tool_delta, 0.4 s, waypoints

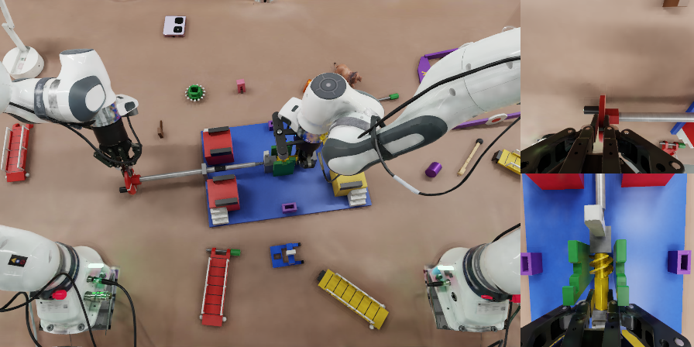R 109 962 414, -7 100 -3, -15 2 99, 21. L -384 946 364, 7 87 -49, 99 -1 14, 8. Camera 1027, -1 94 35, 100 1 0

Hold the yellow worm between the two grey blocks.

R500500500500500500479 L499529498501499499492
